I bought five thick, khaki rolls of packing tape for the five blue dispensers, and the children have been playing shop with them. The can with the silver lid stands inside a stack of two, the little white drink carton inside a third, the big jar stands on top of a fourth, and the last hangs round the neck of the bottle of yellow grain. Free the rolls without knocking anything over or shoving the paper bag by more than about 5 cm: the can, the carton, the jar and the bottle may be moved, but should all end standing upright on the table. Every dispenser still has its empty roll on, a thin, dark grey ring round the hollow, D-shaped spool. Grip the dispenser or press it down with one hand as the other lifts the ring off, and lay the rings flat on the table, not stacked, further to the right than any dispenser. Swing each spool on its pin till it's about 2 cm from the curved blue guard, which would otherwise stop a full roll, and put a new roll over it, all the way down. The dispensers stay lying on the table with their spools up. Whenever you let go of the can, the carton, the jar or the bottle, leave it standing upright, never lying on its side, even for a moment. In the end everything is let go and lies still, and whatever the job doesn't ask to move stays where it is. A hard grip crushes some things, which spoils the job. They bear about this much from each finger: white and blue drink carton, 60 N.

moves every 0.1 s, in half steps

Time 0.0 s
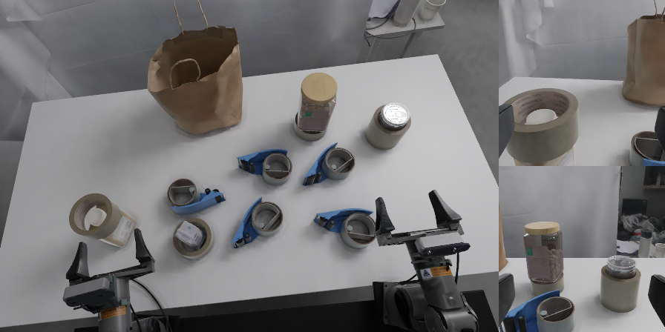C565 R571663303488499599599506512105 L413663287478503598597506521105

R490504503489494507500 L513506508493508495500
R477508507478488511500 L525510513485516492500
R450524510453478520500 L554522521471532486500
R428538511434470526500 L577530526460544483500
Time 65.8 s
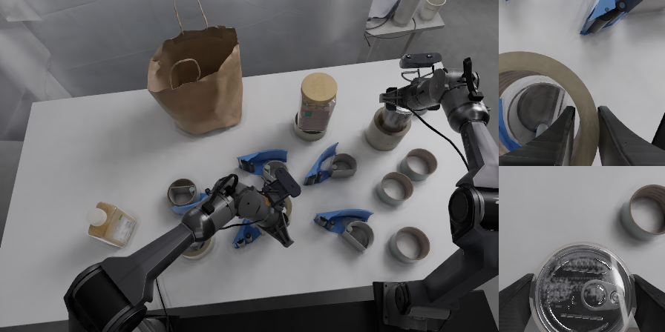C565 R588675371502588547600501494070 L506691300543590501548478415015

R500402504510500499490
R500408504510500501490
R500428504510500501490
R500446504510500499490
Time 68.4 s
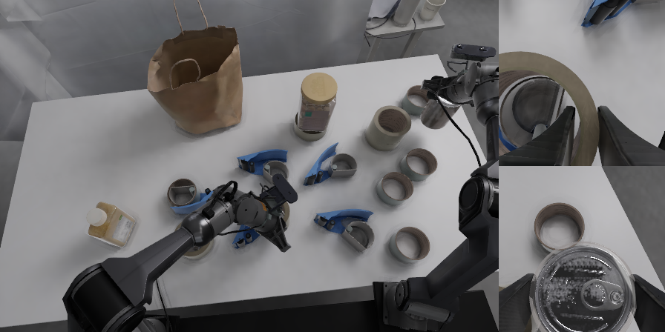C565 R617675372524585547592495462070 L505696299544590501548478415015

R534602506502524516490 L503524494502502502490
R515582506503514508490 L503524494
R503560504 L502528496507500505490
R499548506 L502530498511500507490
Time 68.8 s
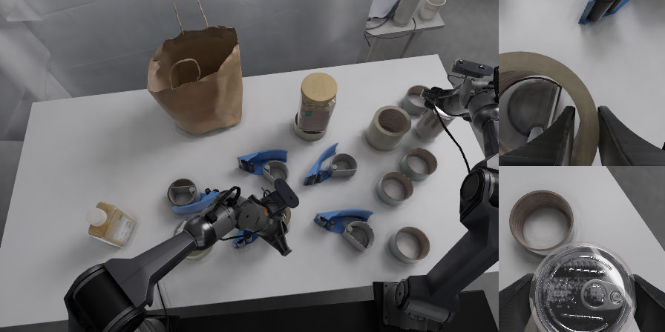C565 R620688372523586545588501453070 L506699298544590503547481414015

R501532504 L502532500515500508490
R502522502 L500530502515498508490
R502516500 L500522504511498505490
R500514498 L499514506506498503490
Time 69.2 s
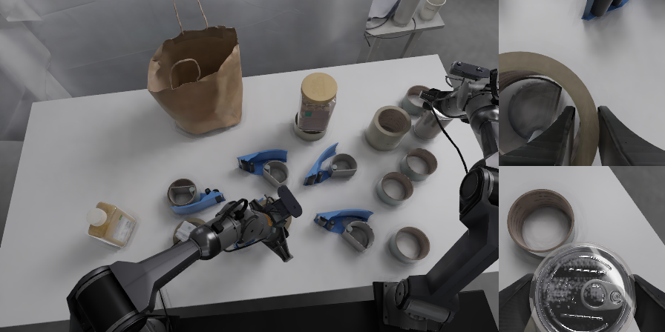C565 R620689373523586546588502453070 L506702297541591510547488413015

R500514498 L499508506
R500514498 L498508504
R500510498 L498508504
R500506500 L498508504
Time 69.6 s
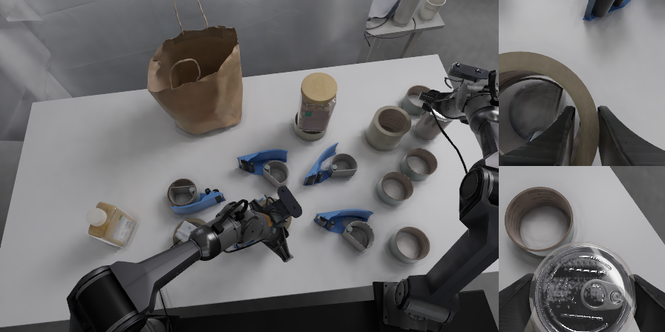C565 R620690373524586546588501453070 L506702297541591510547489413015

R500504500 L498506504
R498504498 L498506504
R498504498 L498504502
R500504498 L498502502
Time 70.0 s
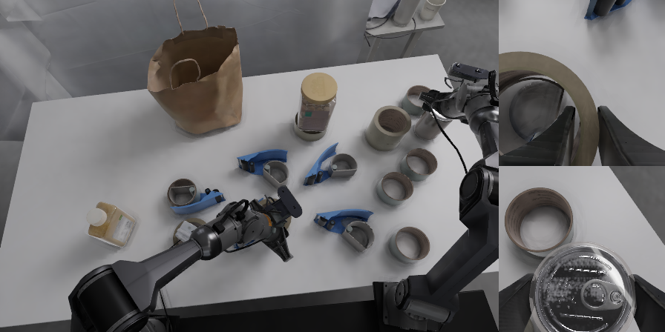C565 R620690373524586546588501453070 L506703298540591510547489413015

R500504498
R498504498
R500504498
R500504498
R498504498
hold
R500504498498500502520 L502518498508500503490
R500504498498500502520 L504536497515500506490
R497482494498500502514 L504546499513500506490
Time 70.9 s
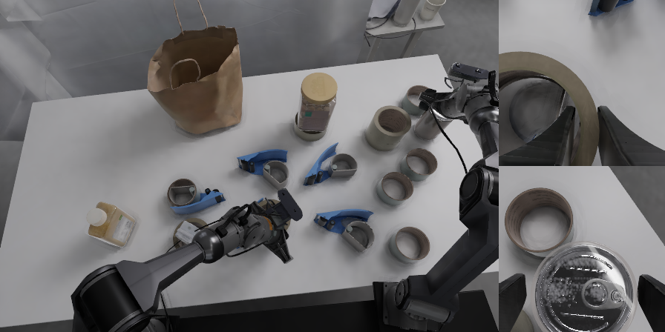C565 R620690373524586546588501453088 L506706298538591514548494413015

R495460489 L504548499510500503490
R492438481 L504528500
R487420474 L504512499
R469436474498496502500 L504500499
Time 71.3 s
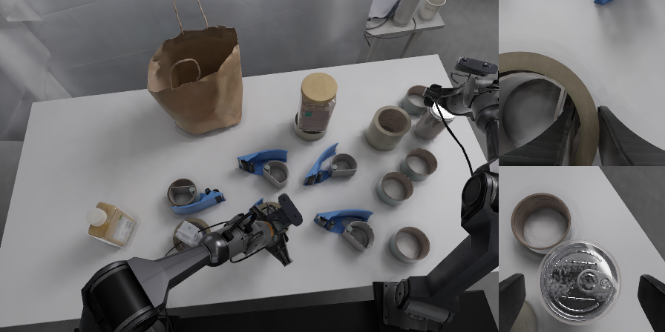C565 R619682370524586546588500453089 L506711298537591517549496413015

R453460474494490503500 L504498497
R411488471486476502500 L504500497500502498514
R376506463477464503500 L504500497500502498507
R340518454473452505460 L500478496
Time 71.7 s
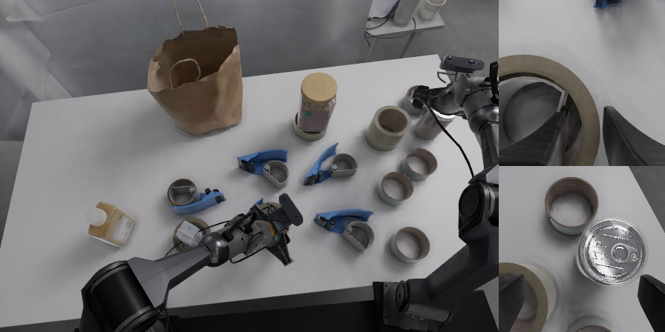C565 R606678367519588544594497466082 L506711298538591518549497413023

R325522450473446505460 L493460491
R319520450475442505460 L485440488
R319518450477442507460 L482426486
R319516450479442509472 L472444484504506502500
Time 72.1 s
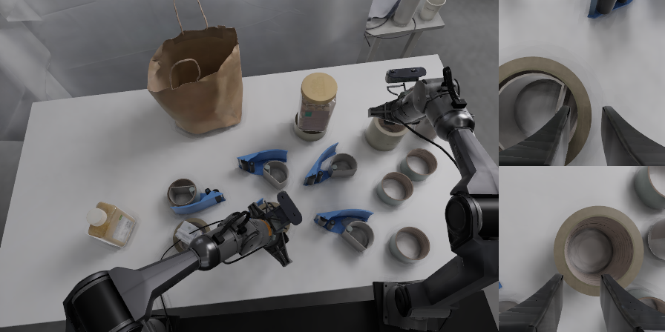C565 R578681361504593537600497498023 L505702297539590518548497412022

R317514447481442510488 L462464483508510503500
R317514447484442512500 L431482486518514502479
R317514445484444516500 L405494486524518501479
R319514446486446518500 L378480505521496493492
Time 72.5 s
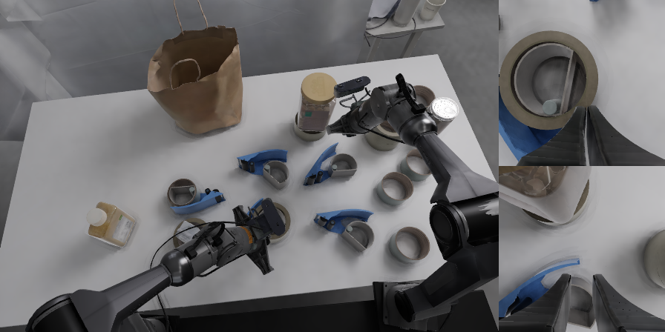C565 R549682355487595529596504529017 L494697294541588524541505409000

R319518446485446520500 L366464524514474482500
R319516450489446521500 L373452533496444469500
R319516450493446523500 L385452532480430463500
R319514450497446524500 L403458522467424458500
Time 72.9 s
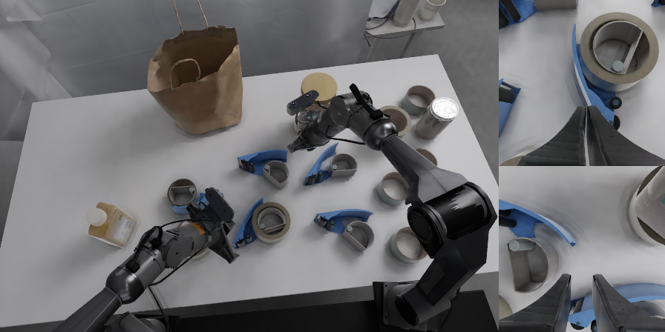C565 R521686348470594518581515556017 L473689301545581537567497426000

R319512452501446524500 L414466512459424453500
R318510456507446525500 L427476503458430450500
R318508458513444524500 L435482502458434448500
R318506459519444525500 L441490505458438448500
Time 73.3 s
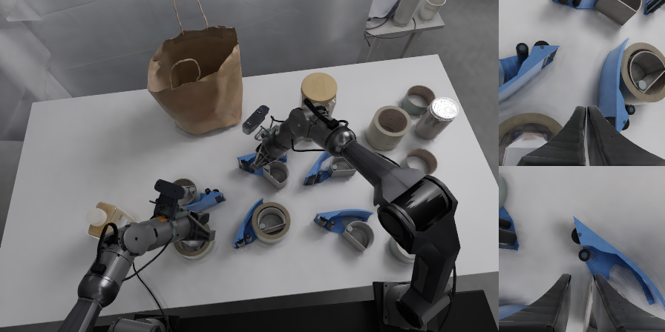C565 R492689343454588511558520579017 L459685303549577542586465464000

R318504459525444523500 L443494507460440447500
R319504462530446522500 L438506515458440447500
R319504464534448522500 L431518522456440444500
R342508471530456520500 L432530528460448449500
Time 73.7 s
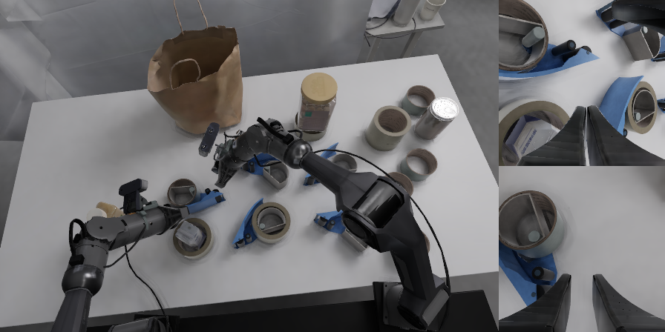C565 R463692338442581510530510595017 L446687307552572546579439505000

R364514475528464518500 L438538531465456453500
R405518484517478512500 L463534526476472467500
R434520492509488507500 L483528522485484478500
R464512496503494504500 L498512514494496487500
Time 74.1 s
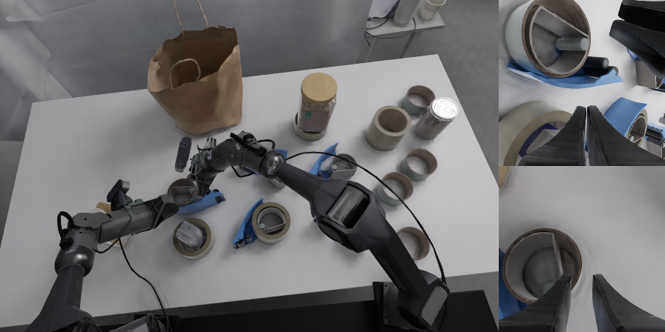C565 R448696336436577510517502599017 L440693310555570545566430528000

R480502496 L501502508499500492500
R490496497 L503496506
R492492497 L503494504
R494492497 L503494504
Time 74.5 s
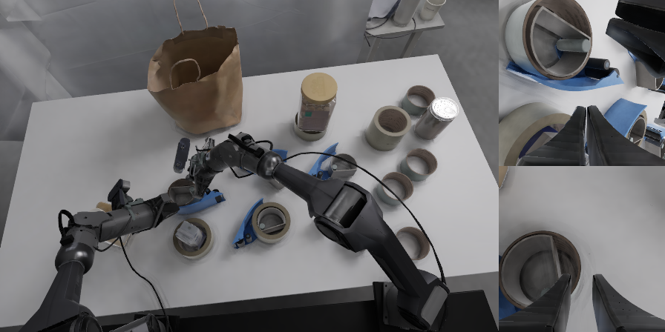C565 R447697336436576510517501599017 L440694311556570545565430528000

R494494497 L504494502
R495496495 L504496500
R497498496 L504498499
R499500496 L504498500
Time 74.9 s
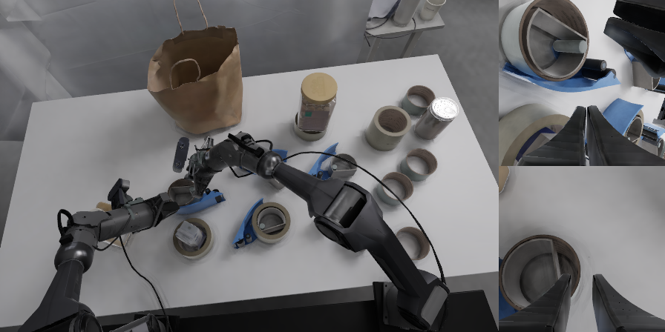C565 R447696336435576510516501599017 L440693311557568545564428527000

hold
hold
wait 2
L499506506
L499512512
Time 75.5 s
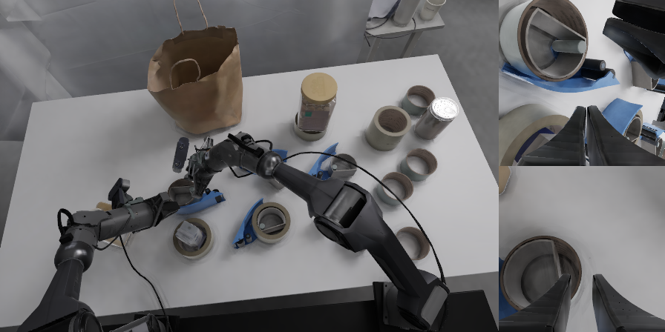C565 R446696336435575510516501599017 L440693311558568545564428528000

L504520515
L508528517
L510534515
L510540513
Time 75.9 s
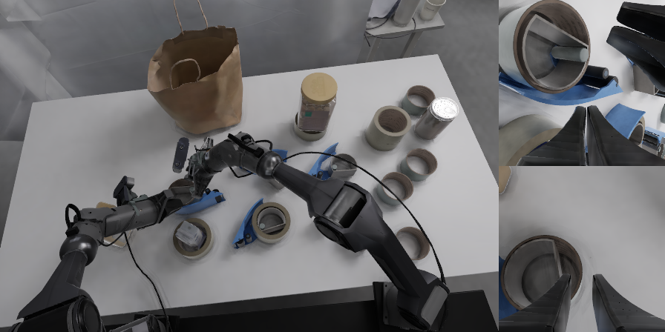C565 R446696336435576510516501599017 L441697314558568545563427527000

L511542507
L509540505
L504538500
L499536496
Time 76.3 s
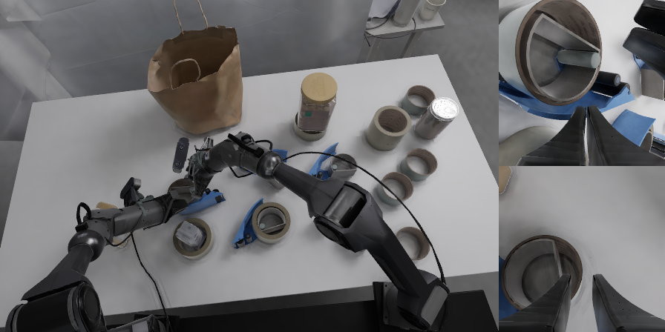C565 R446696336435576510516501599017 L443703315558567545563427527000

L495534489
L496532487
L496524487
L496524487
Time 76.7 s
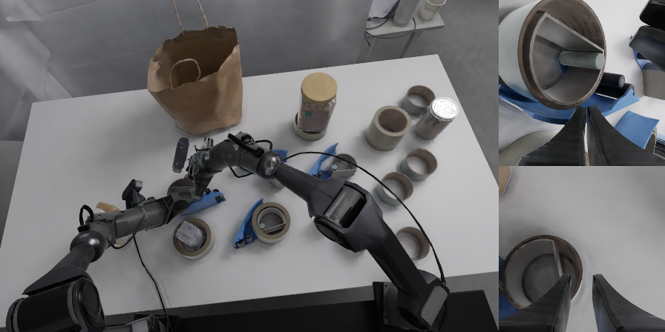C565 R446696336435576510516501599017 L443704316559566547563426525000

L496524485494498503500
L496524485493498505500
L496524485493498505500
L494524485493498505500
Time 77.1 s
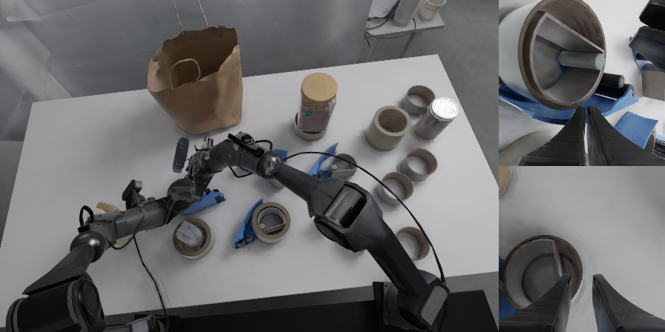C565 R446696336435576510516501599017 L443704316559565547562426525000

L494522485494500503500
L496520487496500503500
L495518489496500503500
L497518488494500503500
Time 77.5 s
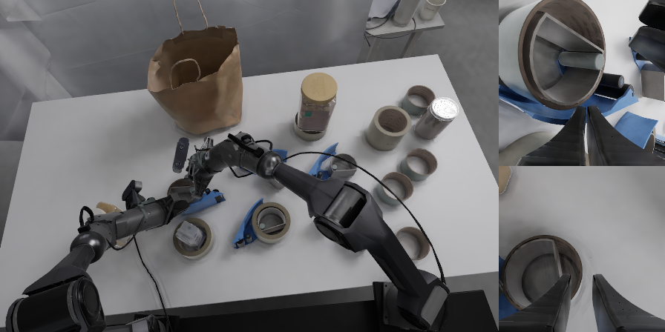C565 R446696336435576510516501599017 L443704316559565548562426525000

L497520488493500505500
L496520487494500503500
L496520487494500503500
L496520487494500503500
L498520486493500505500
L498520486494500503500
L496520487494500503500
L496520487493500505500
R496506500 L494524485493500505500
R492514497 L494530483494500503500
R488520499 L492528485494500503500
R482524500 L494526485493500505500
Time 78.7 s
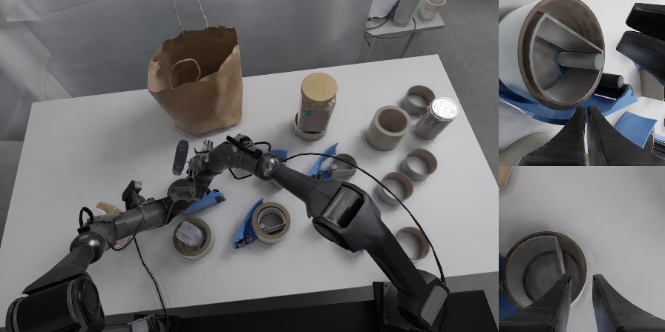C565 R446699335436577508515502599017 L443704316560564548561425524000

R477526505 L494526485493500505500
R475524509 L492526487491498507500
R474522511 L492526487493500507500
R478522511503502504500 L492526487491498507500
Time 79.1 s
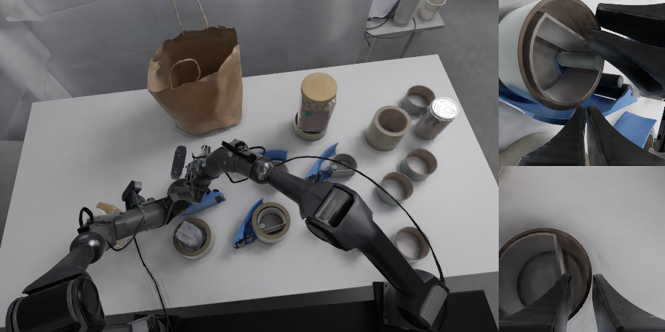C565 R443705335437577508515502599017 L443704316560564548561425524000

R481520510503502504500 L492526485491498507500
R485520506 L492526487491498507500
R488516503502500502495 L492526487491500507500
R492512499500500502495 L492526487491498507500
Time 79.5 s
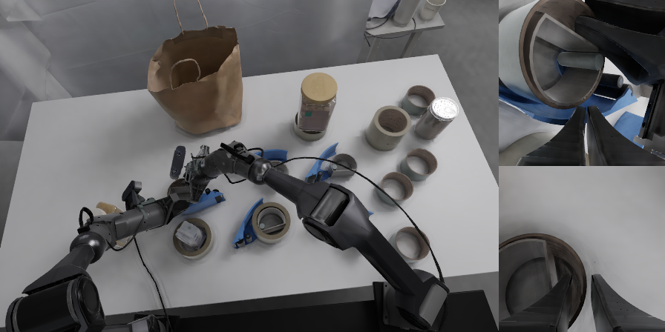C565 R442707336435576509516502599013 L443704316560564548561425524000

R494510497 L492526485491498507500
R496508498 L492528485491500507500
R496508500 L492526487491500507500
R496508500 L492526487491498507500
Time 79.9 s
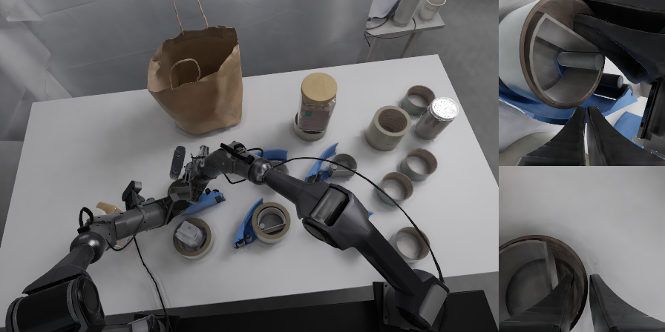C565 R441707336435575509516502599012 L443704316560564548561425524000

R496508500 L492528485491498505500
R498508498 L494528485491500507500
R499506496 L492526485491500507500
R500506496 L492526487491498507500
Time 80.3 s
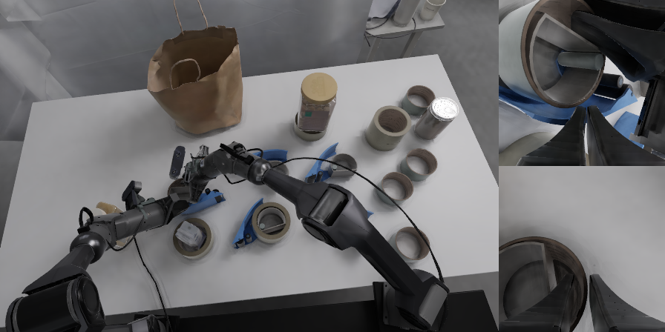C565 R441708337435575510516502599012 L443704316560564548561425524000

R500506496500500498488 L492526485491498505500
R500504496500500498488 L492528485491498505500
R504504500500500498495 L492526487491500507500
R504504500500500498495 L494526487491500507500
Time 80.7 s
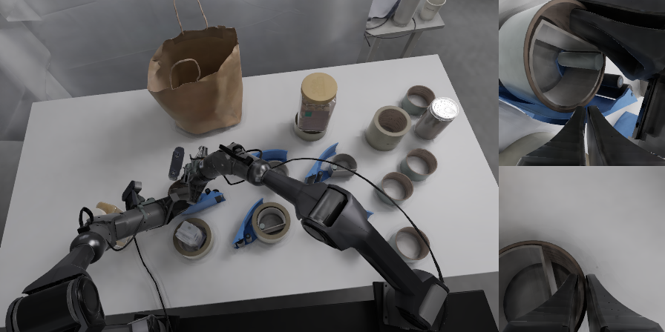C565 R440708336434575510516501599006 L443704316560564548561425524000

R504504500500500498495 L494526485491498507500
R504504500 L492528485491498507500
R504504500 L492528485491500507500
R501496504 L492526487491500507500
R501490508 L492526487491498507500
R500488516 L492528485491498507500
R499488526 L494528485491500507500
